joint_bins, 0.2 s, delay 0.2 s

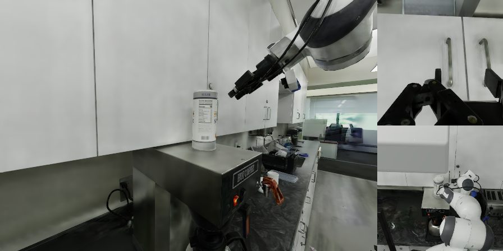R joints 29 -30 -30 -153 6 179 -25, 559 1 633, 79 19 -58, -22 97 1, 62. Camera 232 460 551, 81 -59 -7, -59 -81 1

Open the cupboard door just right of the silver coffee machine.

128 128 128 128 131 128 126 180
